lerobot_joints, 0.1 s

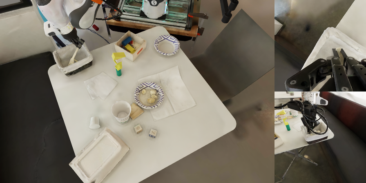R joints 1 30 -39 -115 17 128 -31, 435 -349 96, -19 3 -98, 31 95 -3, 8. Camera 1040 103 890, -44 -9 -89, -20 98 0
{"j1.pos": 0.5, "j2.pos": 30.2, "j3.pos": -39.5, "j4.pos": -115.1, "j5.pos": 17.4, "j6.pos": 128.1, "j7.pos": -31.0, "grip.pos": 9}

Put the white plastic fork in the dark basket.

{"j1.pos": -2.0, "j2.pos": 31.9, "j3.pos": -37.2, "j4.pos": -114.2, "j5.pos": 20.4, "j6.pos": 129.4, "j7.pos": -34.0, "grip.pos": 0}
